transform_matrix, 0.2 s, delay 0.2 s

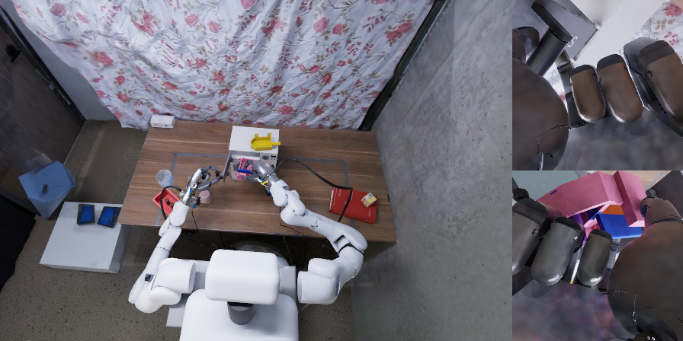R 506 55 295, 6 57 -82, -99 13 2, 29, tips -62 -143 232, -63 -184 231, -25 -141 141, -5 -144 132, 11 -151 128. L 513 174 263, 30 -94 -17, 95 30 0, 13, tips -66 152 213, -68 177 217, -35 149 126, -21 153 116, -2 162 108. Camera -126 -21 1383, 52 2 -86, 7 -100 2
right matrix: -0.119 -0.991 0.065 0.506 -0.812 0.135 0.568 0.055 -0.572 0.015 -0.820 0.295; gripper: 0.029; thumb: -0.062 -0.143 0.232; index: -0.063 -0.184 0.231; middle: -0.025 -0.141 0.141; ring: -0.005 -0.144 0.132; little: 0.011 -0.151 0.128
left matrix: -0.049 0.954 0.295 0.513 0.163 0.299 -0.940 0.174 -0.985 0.002 -0.170 0.263; gripper: 0.013; thumb: -0.066 0.152 0.213; index: -0.068 0.177 0.217; middle: -0.035 0.149 0.126; ring: -0.021 0.153 0.116; little: -0.002 0.162 0.108

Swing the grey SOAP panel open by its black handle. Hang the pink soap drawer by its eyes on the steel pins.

right matrix: -0.124 -0.989 0.085 0.512 -0.803 0.150 0.577 0.084 -0.583 0.003 -0.812 0.309; gripper: 0.020; thumb: -0.063 -0.142 0.232
left matrix: -0.049 0.954 0.296 0.513 0.164 0.300 -0.940 0.174 -0.985 0.003 -0.171 0.263; gripper: 0.012; middle: -0.035 0.149 0.125
